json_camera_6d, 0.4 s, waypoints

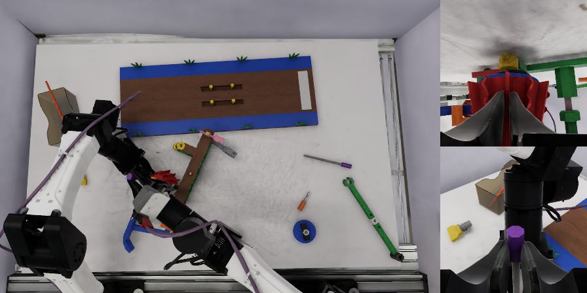R -189 71 610, -80 -59 7, 60 -80 6, 12. L -196 74 784, 41 40 82, 66 -75 4, 3. Camera 841, 1 -13 -99
{"right": {"position": [-0.189, 0.071, 0.610], "rotation": [-0.019, -0.096, -0.995, 0.598, -0.799, 0.065], "gripper": 0.012}, "left": {"position": [-0.196, 0.074, 0.784], "rotation": [-0.630, -0.521, 0.576, 0.658, -0.752, 0.038], "gripper": 0.003}}

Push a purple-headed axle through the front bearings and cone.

{"right": {"position": [-0.186, 0.076, 0.640], "rotation": [-0.066, -0.121, -0.990, 0.581, -0.812, 0.061], "gripper": 0.000}, "left": {"position": [-0.196, 0.074, 0.784], "rotation": [-0.630, -0.520, 0.577, 0.658, -0.752, 0.040], "gripper": 0.000}}
